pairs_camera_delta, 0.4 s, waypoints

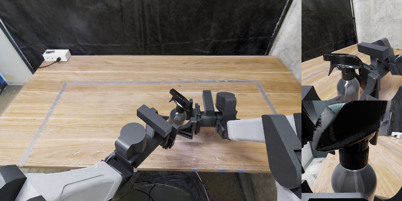R 88 96 676, -99 -1 14, 10 -71 69, 56. L 70 76 579, 67 -52 53, 74 54 -40, 47. Camera 635, -1 -69 -73

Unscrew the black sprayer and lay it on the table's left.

R: position x=+3 y=+5 z=-2 rotation rx=-0.6 ry=-1.4 rz=-0.7 grip=-41 | L: position x=+6 y=-9 z=+4 rotation rx=+0.5 ry=+0.3 rz=-1.0 grip=+1
